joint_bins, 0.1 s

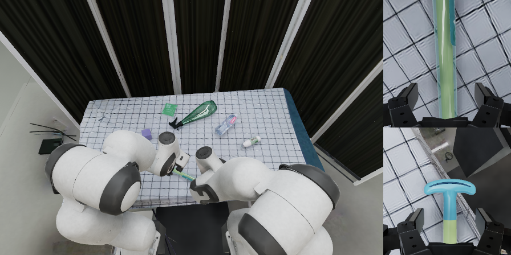R joints 1 -14 39 -172 6 146 105, 207 -126 63, -15 -23 -96, -88 47 3, 62. L joints -14 -1 -11 -164 -2 163 50, 322 95 63, 1 0 -100, -87 49 -1, 67. Camera -88 -13 1099, 54 1 -84, -1 -100 -2

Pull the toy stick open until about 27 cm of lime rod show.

125 132 129 127 123 132 131 186 128 131 129 129 132 130 125 203
